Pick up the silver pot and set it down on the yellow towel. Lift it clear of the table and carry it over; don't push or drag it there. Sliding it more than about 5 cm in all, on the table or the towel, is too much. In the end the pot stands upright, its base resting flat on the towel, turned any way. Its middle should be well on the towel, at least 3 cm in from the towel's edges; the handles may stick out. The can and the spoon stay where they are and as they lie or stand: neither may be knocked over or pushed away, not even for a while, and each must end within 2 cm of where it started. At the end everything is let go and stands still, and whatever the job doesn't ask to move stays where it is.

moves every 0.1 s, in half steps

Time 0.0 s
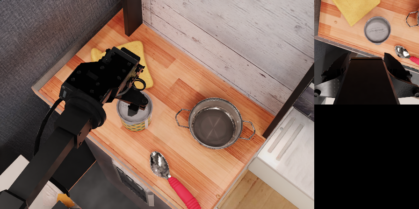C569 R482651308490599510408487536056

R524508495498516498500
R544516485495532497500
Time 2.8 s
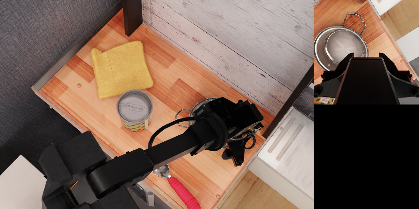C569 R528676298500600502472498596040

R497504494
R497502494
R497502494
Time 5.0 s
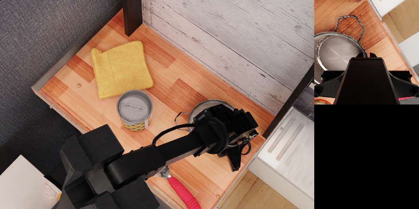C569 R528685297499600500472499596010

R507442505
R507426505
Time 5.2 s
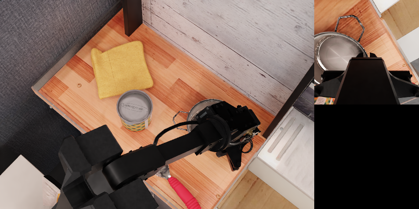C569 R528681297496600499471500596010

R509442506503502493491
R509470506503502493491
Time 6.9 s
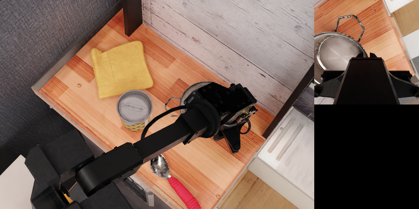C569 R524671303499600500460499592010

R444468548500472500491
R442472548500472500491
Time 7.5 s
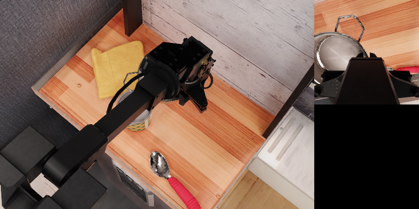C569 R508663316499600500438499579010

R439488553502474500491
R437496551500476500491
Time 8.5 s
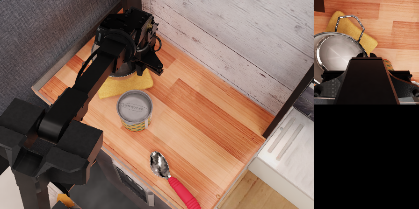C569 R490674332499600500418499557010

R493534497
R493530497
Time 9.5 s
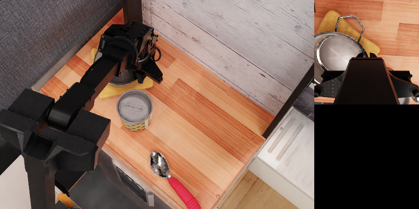C569 R490682333500600501417500556010

R493514497
R493512497
R493510497
R493510497
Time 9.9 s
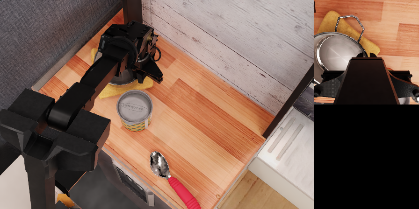C569 R490682333500600501417499556010

R493510497
R495508497
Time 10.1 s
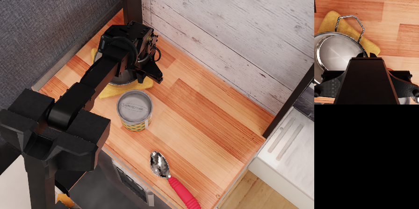C569 R490682333500600501417499556010

R495508497
R498506498
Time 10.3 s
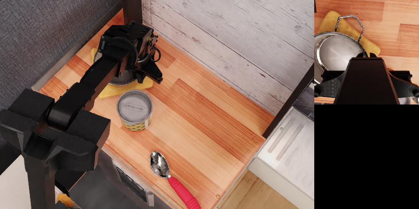C569 R490682333500600502417499556010

R498504498
R498504498
R498504498
R498504498
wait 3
R500502498500500500531
R500502500500500500531
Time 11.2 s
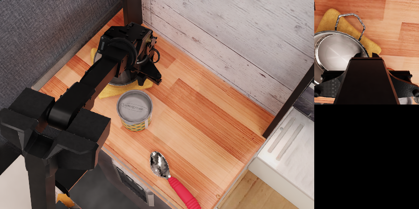C569 R489683332499600500417499556026

R500498500500502500522
R505492503
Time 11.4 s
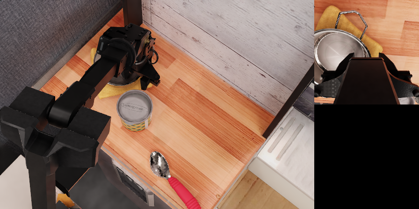C569 R488684332499600499417499555039

R507492503
R505494503
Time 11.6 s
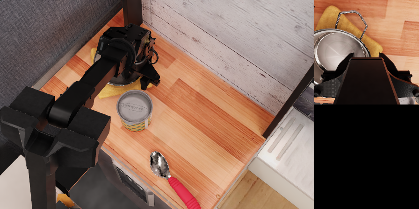C569 R488684332499600500417499555039

R504496501
R502480500
R502460500
R502440502
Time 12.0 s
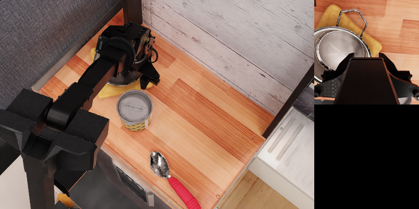C569 R488681332498600499417499555039

R503422504
R503436504
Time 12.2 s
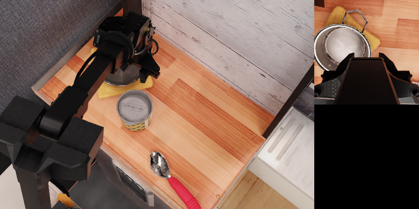C569 R488673332498600500417499555039

R503454504
R502476502
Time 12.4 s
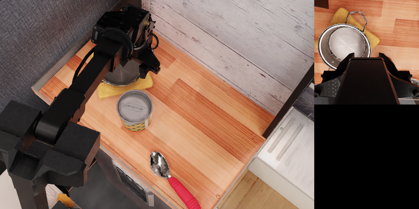C569 R488670332498600500417499555039

R502488502
R502496500
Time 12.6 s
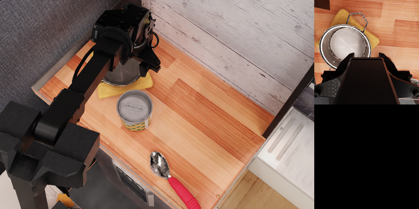C569 R489670333498600500417498555039

R502496500
R502496500
R502496500
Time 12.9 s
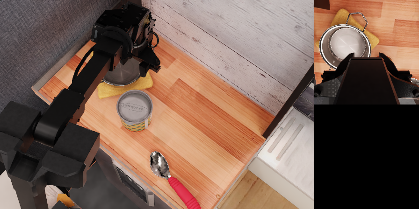C569 R489669333498600500417498556039

hold
hold
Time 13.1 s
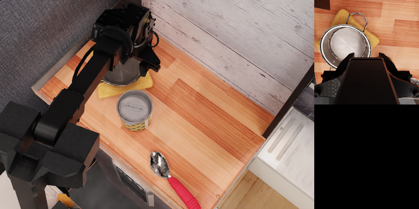C569 R489669333498600500417498556039

hold
hold
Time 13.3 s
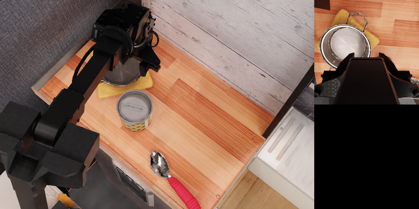C569 R489669333498600500417498556039

hold
hold
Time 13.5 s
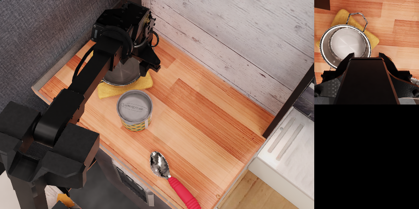C569 R489669333498600500417498556039

hold
hold
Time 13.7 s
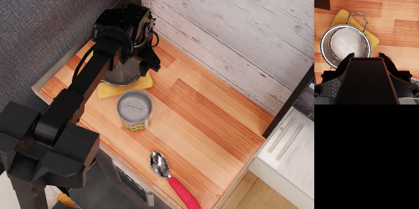C569 R489669333498600500417498556039

hold
hold
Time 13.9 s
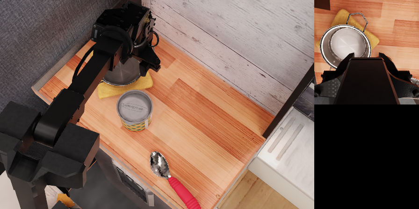C569 R489669333498600500417498556039

hold
hold
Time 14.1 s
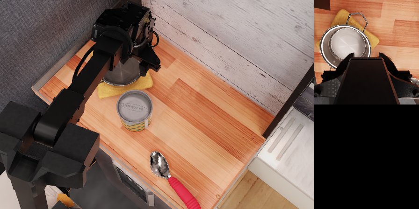C569 R489669333498600500417498556039

done
